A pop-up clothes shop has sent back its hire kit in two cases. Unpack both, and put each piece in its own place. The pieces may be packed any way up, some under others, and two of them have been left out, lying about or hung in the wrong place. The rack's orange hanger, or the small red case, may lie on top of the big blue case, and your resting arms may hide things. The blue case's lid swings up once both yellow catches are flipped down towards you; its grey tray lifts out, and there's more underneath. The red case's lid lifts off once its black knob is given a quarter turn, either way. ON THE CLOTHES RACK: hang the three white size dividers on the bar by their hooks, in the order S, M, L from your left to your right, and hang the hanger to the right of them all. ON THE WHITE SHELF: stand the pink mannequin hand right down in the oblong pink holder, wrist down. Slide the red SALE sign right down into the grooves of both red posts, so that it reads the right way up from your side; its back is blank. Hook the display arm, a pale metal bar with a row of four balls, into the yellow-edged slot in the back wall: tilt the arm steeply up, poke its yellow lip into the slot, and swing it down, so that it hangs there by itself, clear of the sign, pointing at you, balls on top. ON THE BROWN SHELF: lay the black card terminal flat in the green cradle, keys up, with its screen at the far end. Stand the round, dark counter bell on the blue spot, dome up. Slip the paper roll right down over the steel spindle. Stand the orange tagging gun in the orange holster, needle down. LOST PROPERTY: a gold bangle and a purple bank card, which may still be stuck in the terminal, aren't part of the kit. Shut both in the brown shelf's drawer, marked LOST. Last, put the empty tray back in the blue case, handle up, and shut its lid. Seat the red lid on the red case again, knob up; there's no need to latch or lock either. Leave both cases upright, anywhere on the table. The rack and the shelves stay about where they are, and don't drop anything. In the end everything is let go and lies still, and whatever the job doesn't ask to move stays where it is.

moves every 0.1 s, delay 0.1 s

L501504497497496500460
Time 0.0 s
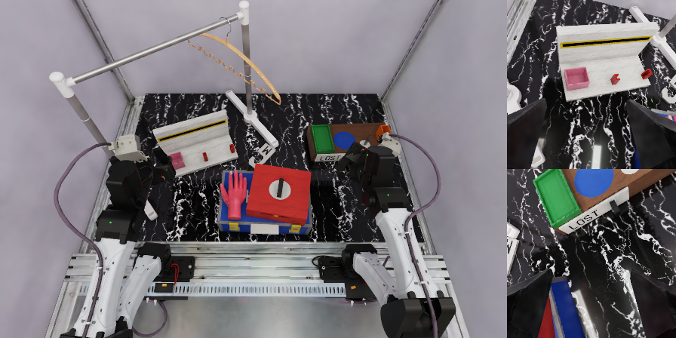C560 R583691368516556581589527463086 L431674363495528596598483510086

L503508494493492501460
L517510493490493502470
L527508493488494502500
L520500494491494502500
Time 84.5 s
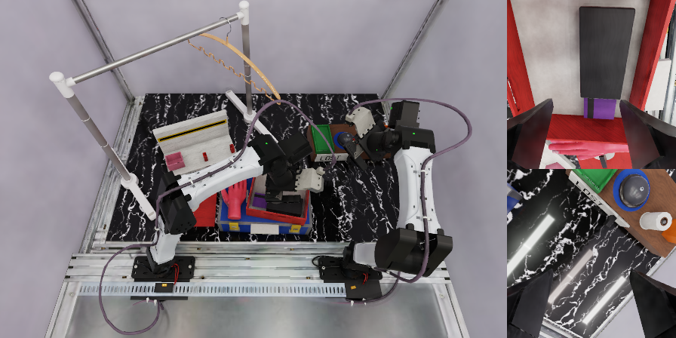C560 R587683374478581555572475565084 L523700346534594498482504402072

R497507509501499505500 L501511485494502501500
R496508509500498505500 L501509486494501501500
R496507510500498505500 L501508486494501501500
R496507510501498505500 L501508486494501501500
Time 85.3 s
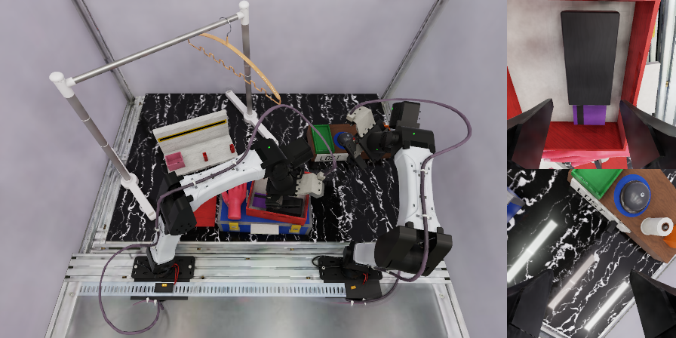C560 R586685376474580555572478566084 L523703342532594492481499402072

hold
hold
L499499502
L499499502
L499499501
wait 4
L503504502501500498500
L506510504502500497500
L506514503502500497500
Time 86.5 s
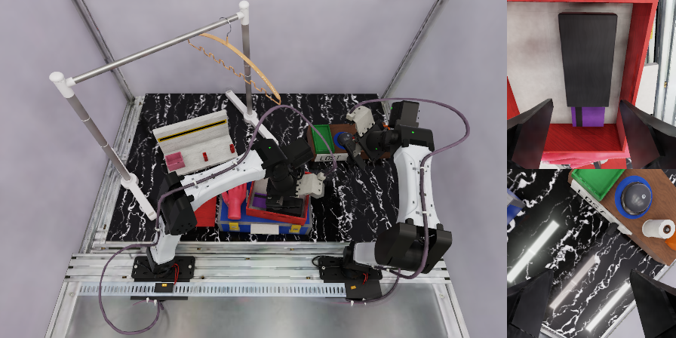C560 R586685377474579555572478565084 L524704342532594492481498402072

L505514502
L505510502502500497500
L505508502502500497500
L504506502502500497500
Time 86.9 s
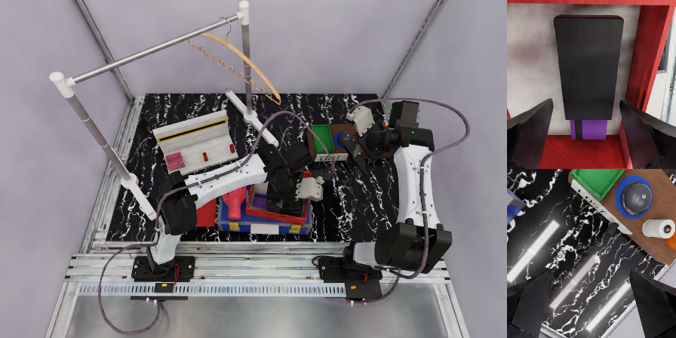C560 R586685377474580555572479566084 L524710342532594492481498402072

L504506502
L503504501
L502504500501500498500
L500504499
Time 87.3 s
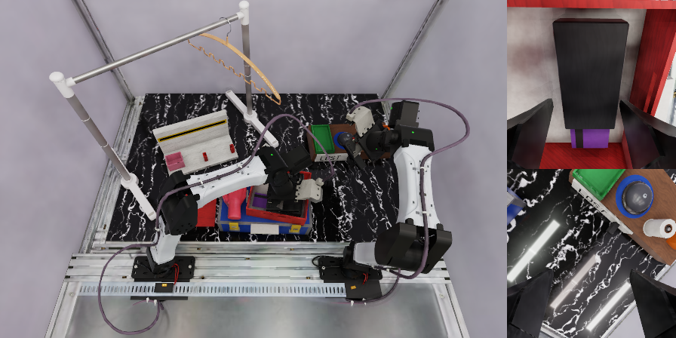C560 R586685376474580554572479566084 L524713342532594492481498402072

L499504499501500500500
L500502499
hold
L501498499
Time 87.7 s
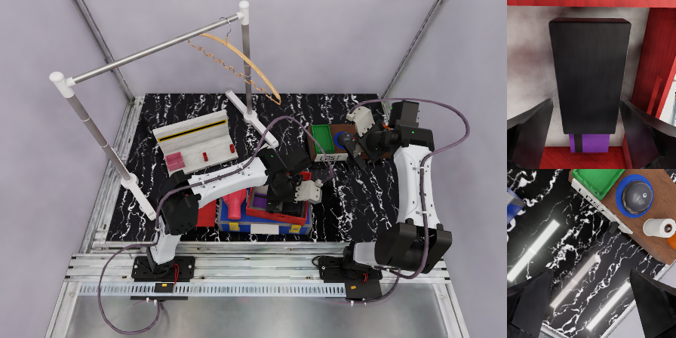C560 R586685376474580554573479565084 L524714342532594492481498402072

L501498499
hold
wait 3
L499498499
L498498499
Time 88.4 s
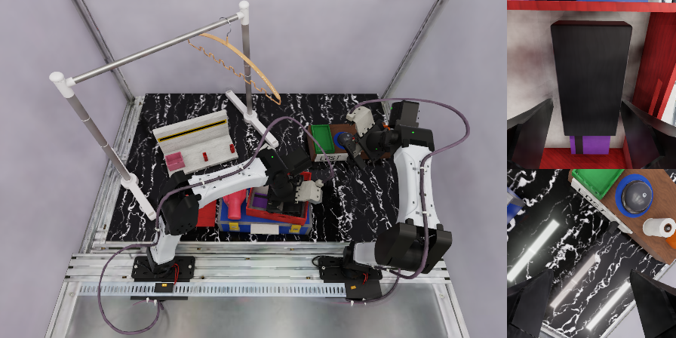C560 R586685376474580555573479565084 L525714342532594493481499402072

L498498499
L498497499
L498497499
L498498499
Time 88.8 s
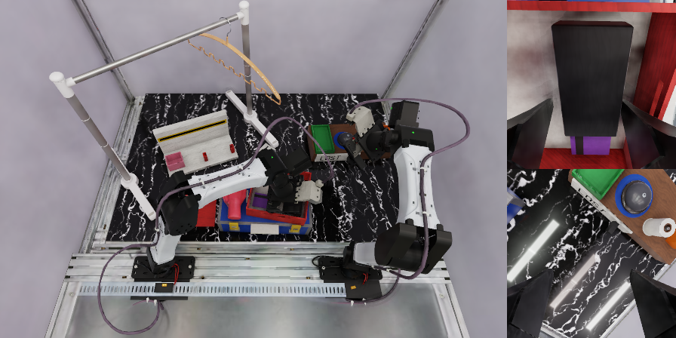C560 R586685376474580555573479565084 L525714342533594493481499402072

L498498499
L498498499
hold
hold
hold
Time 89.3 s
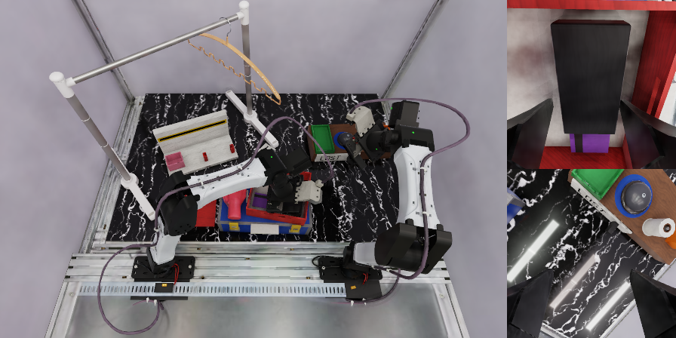C560 R586685376474580555573478565084 L524714342533594493481500402072

L499500499499500500474
L499500500499500500474
L500500500499500500481
L501500501500500499488
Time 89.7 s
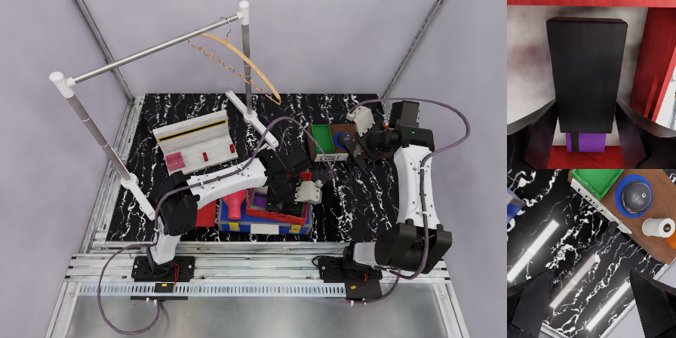C560 R586685376474580555573478565084 L524714342532594493481499402059

L501500501500500499488
L501500501500500499488
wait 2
L500500500499500500490
L498500499
L495494497498500502490
L493488495498500503490
L492477494497500504490
L493466495498500503490
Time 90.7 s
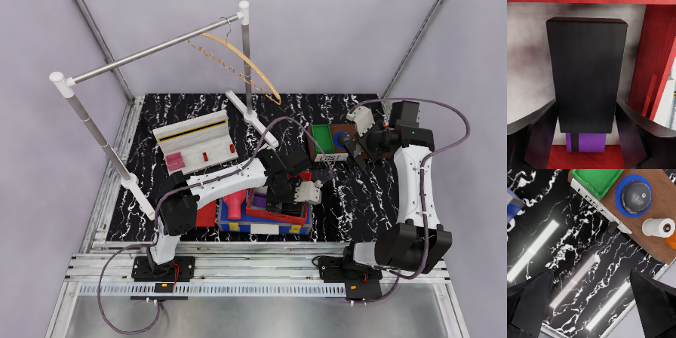C560 R586685376474580555573478565084 L522713340529595491481496402059

L499460499
L503461501500500499490
L506471503500500498490
L509481504501500498490
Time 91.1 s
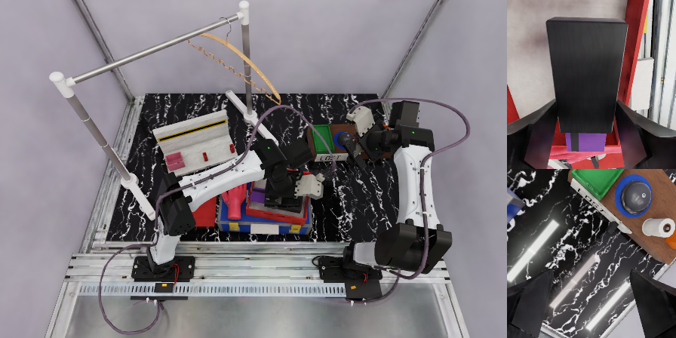C560 R586685376474580555573478565084 L522699340532594492481499402059

L508495503
L507503503
L506505504
L507504504
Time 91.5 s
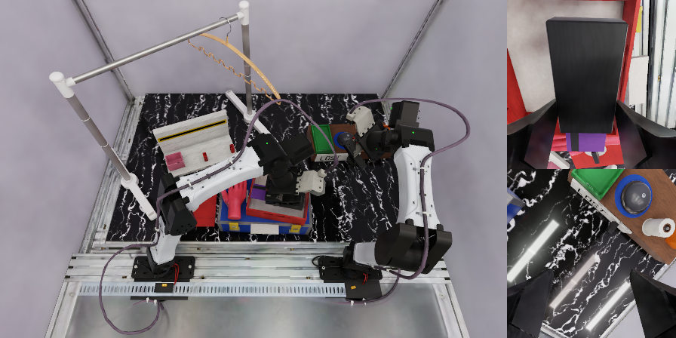C560 R586685376474580555573478565084 L522697340532594492481498402059

L508502504
L508502505
L507502505
L503502503
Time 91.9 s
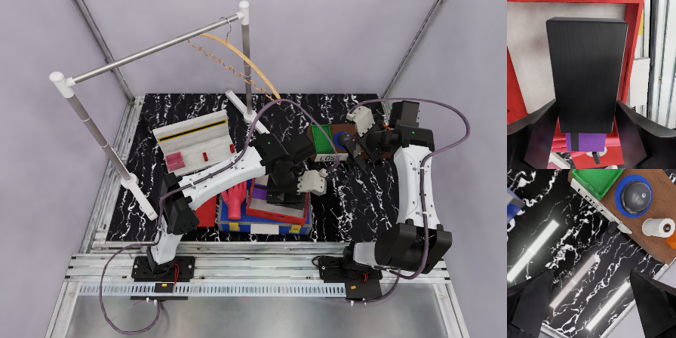C560 R586685376474580555573478565084 L524697341532594492481498402059

L502500501
hold
L501498501
hold
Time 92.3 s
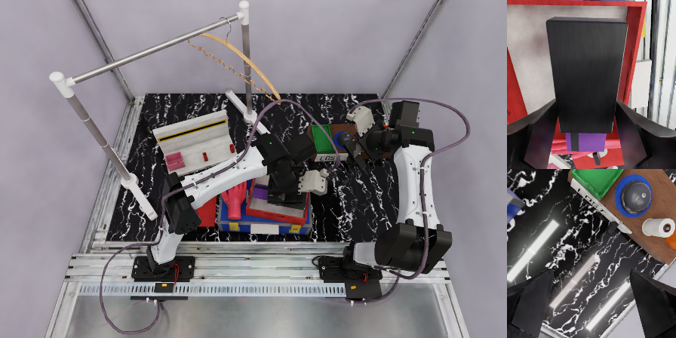C560 R586685376474580555573478565084 L524698341532594492481498402059

hold
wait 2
R492498499500499506500 L502496503502498495490
R484496497499497511500 L504491505503495490490
R473490497499495518500 L498483505505492484490
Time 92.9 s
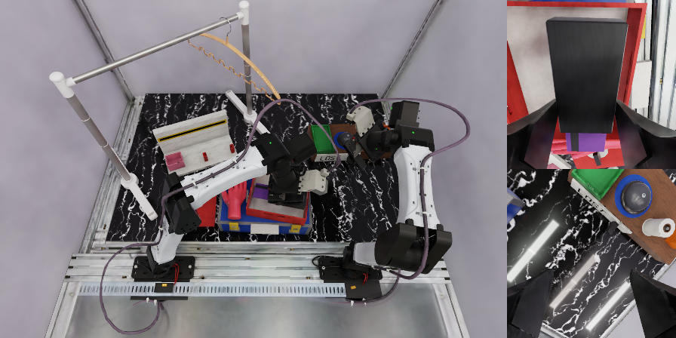C560 R585685376473579555573479566084 L525698342534594493481499402059

R465485497499494524500 L490471503506489479490
R460482498499493529500 L482459502507487474490
R458482499498493532500 L480452502507486471490
R457482500497493533500 L482455502504487470490
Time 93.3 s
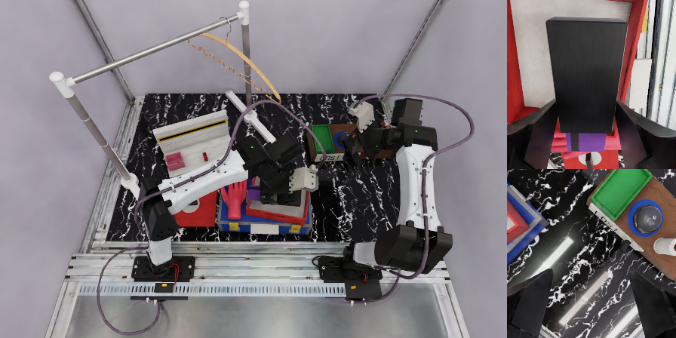C560 R576678376455571555572492569084 L518692341548588502493506400059

R457481501497492533500 L486462502500489471490
R457479502498492533500 L492468505496491471490
R458476504499492533500 L496472507494493471490
R458474506501491533500 L501472510493495470490
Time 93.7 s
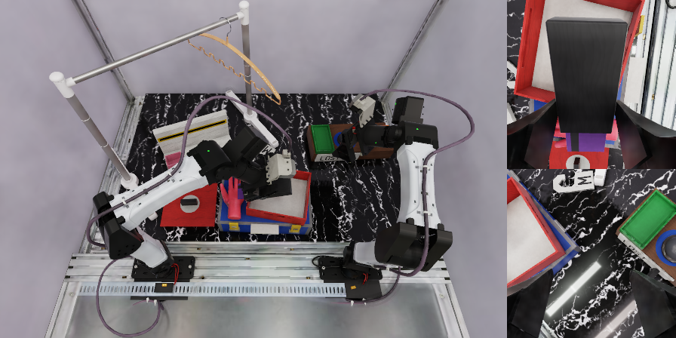C560 R566672376436556552568511572084 L511682342567574508507504400059

R459474506501491533500 L504471511492497469490
R458476505501490533500 L508469514492499468490
R457476502500489532500 L510468515491500468490
R460473499502489530500 L510467515492501468490
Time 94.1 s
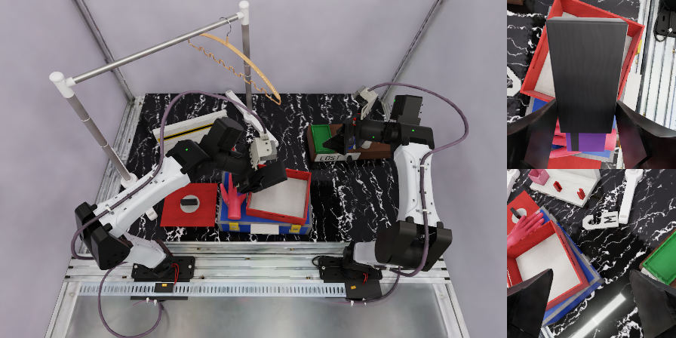C560 R556666379421536549560528575084 L509677348582557508515492401059

R462470497503489528500 L509465514492501468490
R467472494504490525500 L507463513493501468490
R471475493503491522500 L506460513494501467490
R475479492503491519500 L504458513495501467490
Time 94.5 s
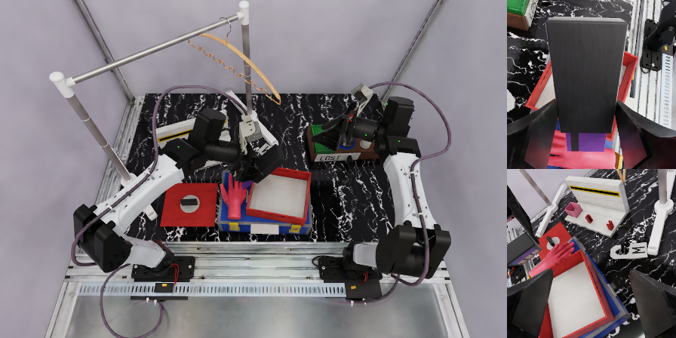C560 R547659379412514545547540579084 L509672355593537508517476404059

R477480492503492518500 L503458512496501467490
R478482491502492517500 L501458511496501468490
R479483491502493517500 L499458509497501469490
R479483491502494517500 L497459508497501470490
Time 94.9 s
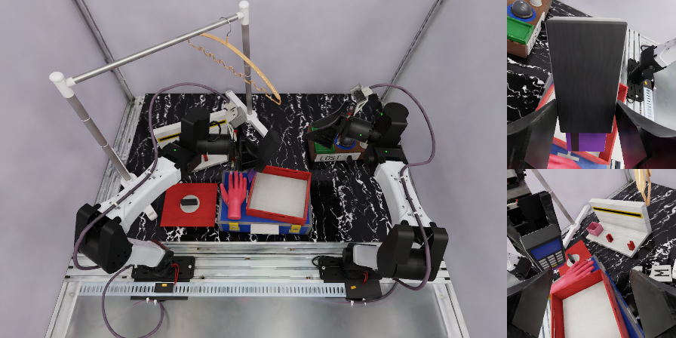C560 R540653377408499539535545582084 L509665361599512510514462408059

R480486492502494518500 L496462508497501472490
R479489495500494520500 L495467509496500473490
R480489498499496522500 L495472510494499474490
R478490501497497524500 L494477511493498474490
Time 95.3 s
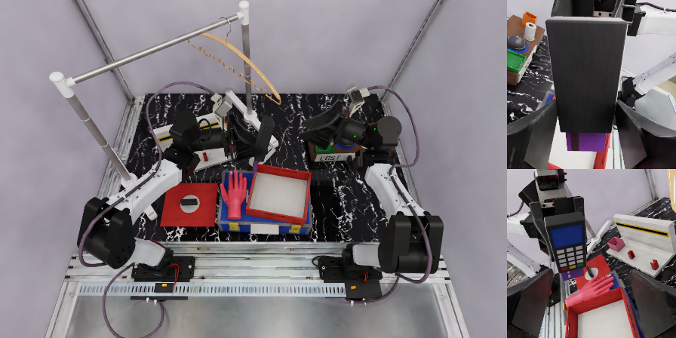C560 R533649374406484531520548586084 L508658365599490511505453412059

R477490503495498525500 L493478511492497474490
R478494507494499520500 L493482510494497478490
R482498509493501515500 L493484509496495483490
R486501511494503511500 L493486507498495486490
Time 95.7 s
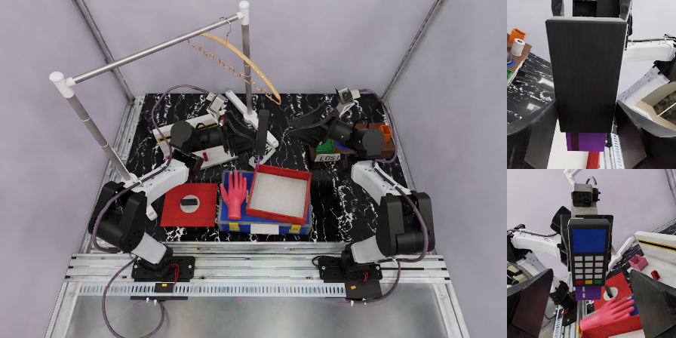C560 R526647374408469526507553585084 L508656368596476512496444417059

R489502512494504508500 L494489506498494489490
R490505513494504507500 L494494508498494491490
R491506512494503505500 L495499509497494493490
R491506511495503503500 L496502510497494494490
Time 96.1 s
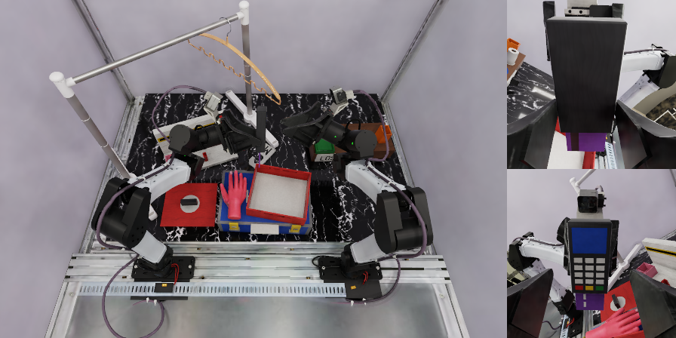C560 R522646374410466526504554584084 L508653368595471512493443418059

R491506510496502502500 L496503510497494495490
R491505510496502502500 L496504510497494496490
R493504511497502502500 L496503509498494496490
R495504511497503502500 L495502508499494496490
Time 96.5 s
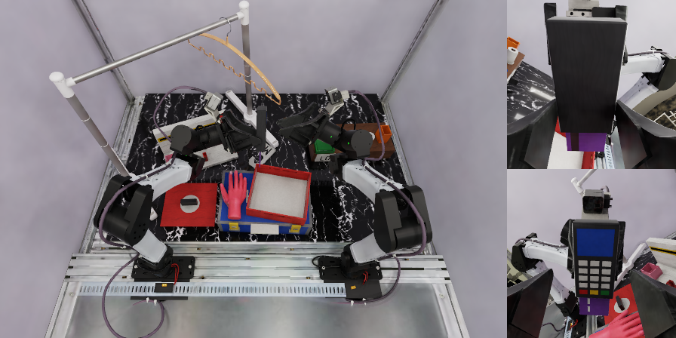C560 R520646374410465525502556583084 L508655369595471513493441420059

R498505511498504501500 L495501508499494496490
R499505511498504501500 L495500507499493496490
R499505511498504501500 L495499507500494496490
R499504510498504501500 L496500506500494496490
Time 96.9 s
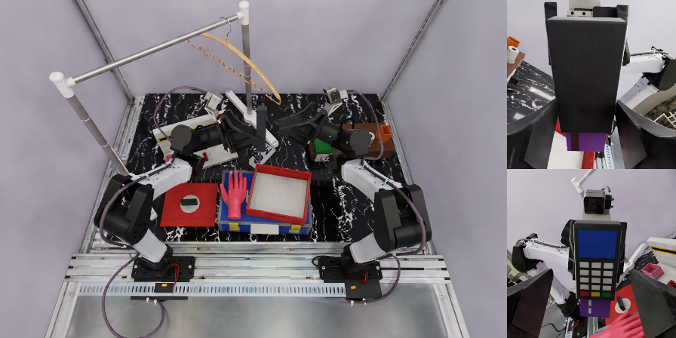C560 R519646374410466526502557582084 L508655370595471514493440420059

R499504509498503501500 L496498505500495496490
R499503506 L497497504500496497490
R500502504 L498497503500497498490
L499498501
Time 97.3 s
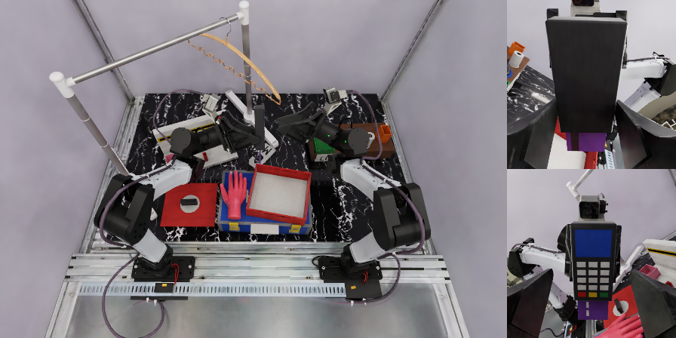C560 R519647377411465529504558581084 L507655371593468519495440420059

hold
hold
L500499498
L500499498
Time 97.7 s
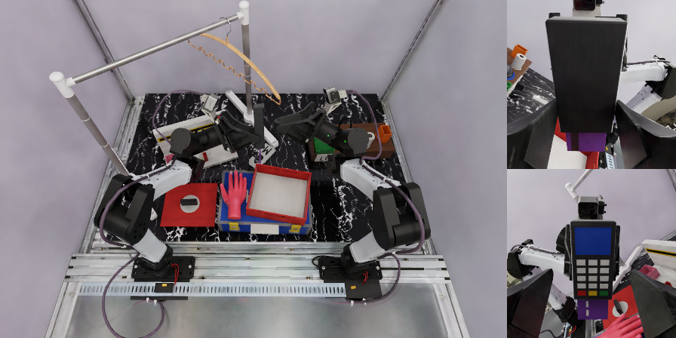C560 R519647377411465529504558581084 L507655372592467520496440420059

L500499498
L500499498
L500499498
L500499498
L500499498
L500499498
L500499498
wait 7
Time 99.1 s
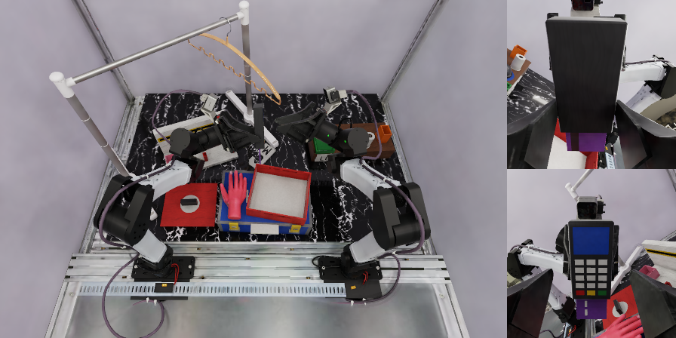C560 R519647377411465529504558581084 L507654371593467519495440420059

R494501502
R489502505498500499500
R484500506
R482500506
R485499508498502499500
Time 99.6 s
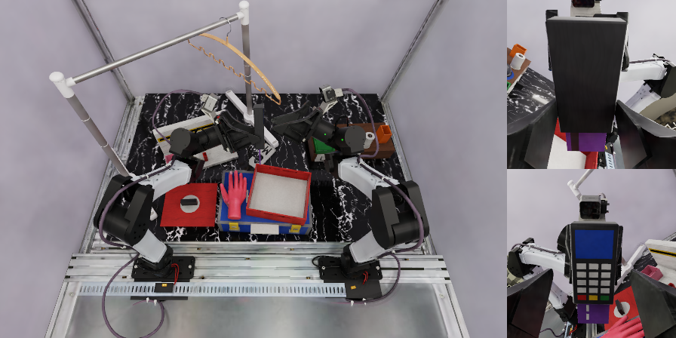C560 R515646376410466526502557582084 L507655371593468519495440420059

R489500510498503499500
R491501511498503500500
R491502510497503500500
R490502509497503500500
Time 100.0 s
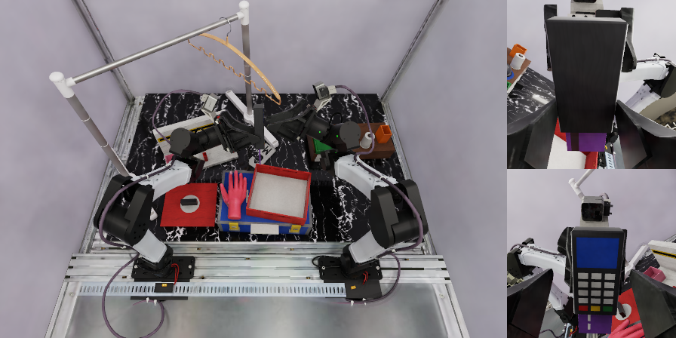C560 R512646377409466525501557582084 L507655371593468519495440420059

R490500509498504500500
R491499509498504500500
R491500510498504500500
R493501510498504500500
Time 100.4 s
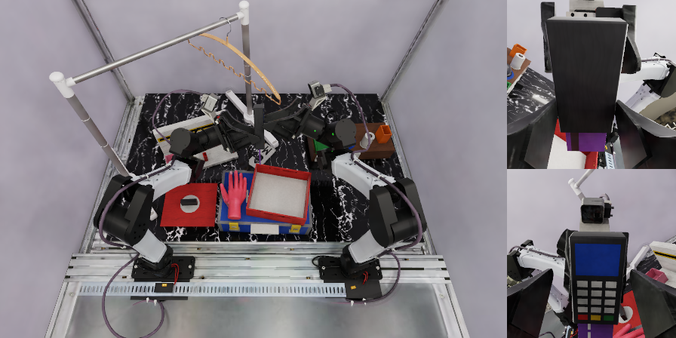C560 R509645377409466525501558582084 L507655371593468519495440420059

R493502508498503500500
R493501507499503500500
R494500506
R496500506499503501500
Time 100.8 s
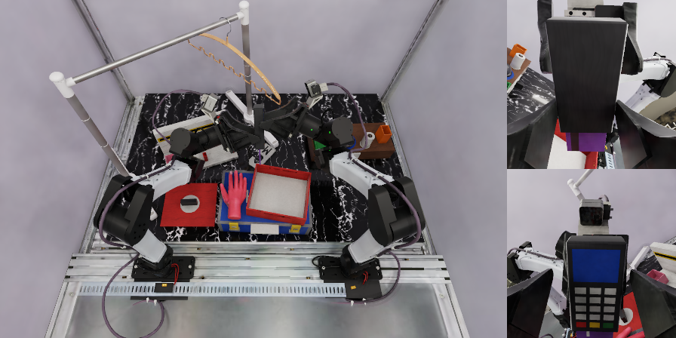C560 R506644378409467525501558582084 L507655371593468519495440420059

R498501506499503501500
R499502507498503500500
R499502506499503500500
R500501505499503500500
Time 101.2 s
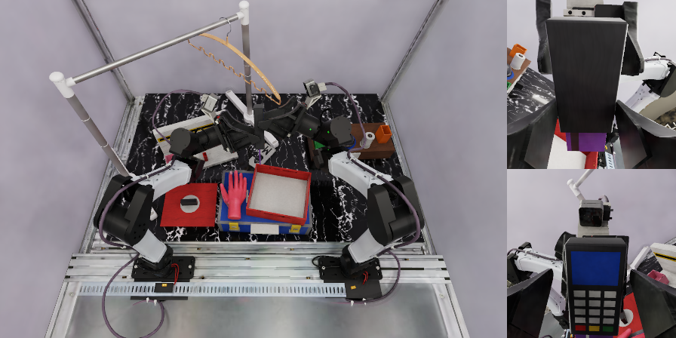C560 R506645378409467525502558582084 L507655371593468519495440420059

R500501504
R500501503
hold
hold
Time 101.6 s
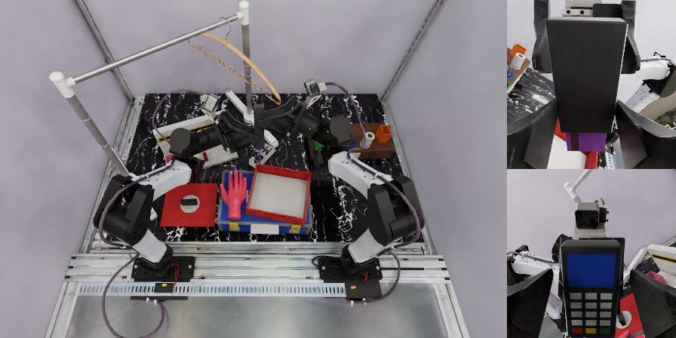C560 R506645379410467528504559581084 L507655371593468519495440420059

hold
hold
hold
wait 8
R500499499500500500460
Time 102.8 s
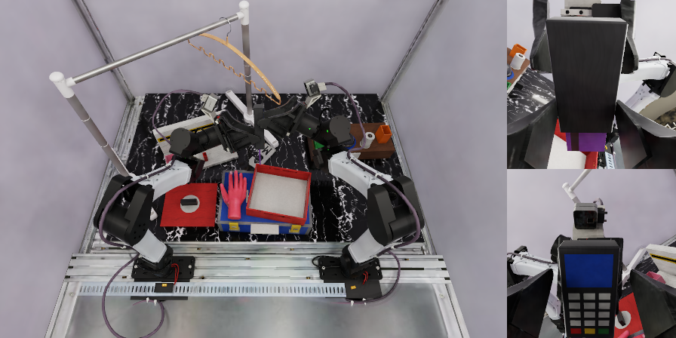C560 R506645380410467528504559581084 L507655371593468519495440420059

R500499499500500500460
R500499499500499500472
R500500499500500500486
R500500499500500500486
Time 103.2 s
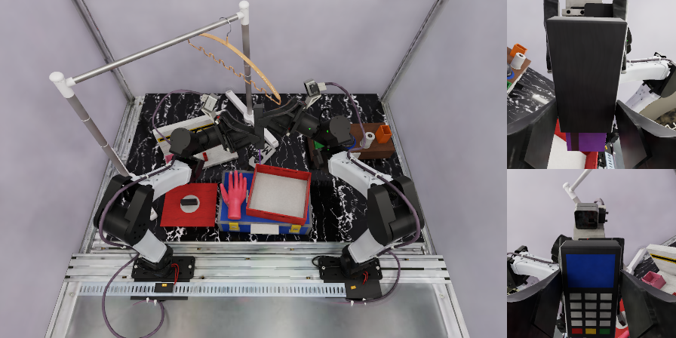C560 R506645380410467528504559581059 L507655372593468519496439421059

R500500499500500500486
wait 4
L500500500501500500520
L500500500501500500520
L500500500501500500518
hold
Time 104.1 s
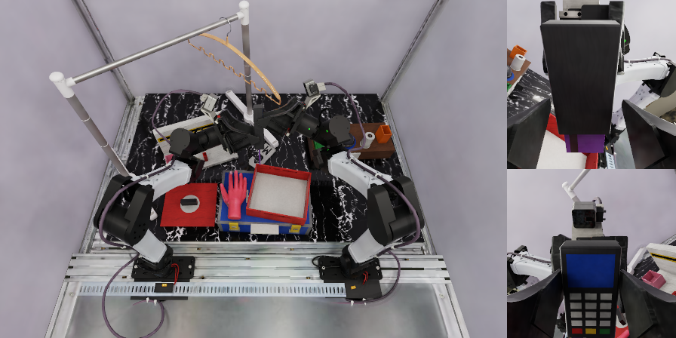C560 R506645380410468528504559580059 L507654371592467519495441420078

R501498499 L501502501
R501498499 L501503501
R501498499 L501503501
R501498499 L500502500
R501498499 L500501499499501500500
R501498499 L494502497500502500500
R501498499 L487503495
R501498499 L481505494
L477508493499503501500
